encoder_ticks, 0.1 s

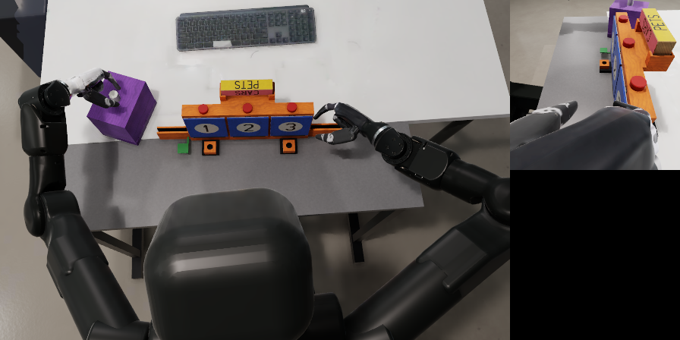R joints -79 -71 99 -11 66 6 -12, 461 -172 200, -3 86 -51, 100 3 -1, 41, tips -22 86 168, -23 144 176, -27 102 120, -46 104 116, -64 103 111. L joints -62 40 -16 35 24 10 -63, 564 312 180, -9 -53 -84, 98 9 -16, 41, tips -6 86 166, -5 146 176, 7 100 122, 26 105 118, 44 108 116. Camera 55 -34 1146, 31 1 -95, -2 -100 -2
1152,1236,3174,1925,2803,2115,1909,41,-22,86,168,-23,144,176,-27,102,120,-46,104,116,-64,103,111,1343,2505,1870,2451,2323,2167,1334,41,-6,86,166,-5,146,176,7,100,122,26,105,118,44,108,116

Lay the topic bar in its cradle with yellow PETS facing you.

1102,1295,3163,1962,2837,2170,1908,51,-22,86,168,-23,144,176,-27,102,120,-46,104,116,-64,103,111,1324,2515,1857,2490,2253,2170,1299,48,-6,87,166,-5,146,176,7,100,122,26,105,118,44,108,116
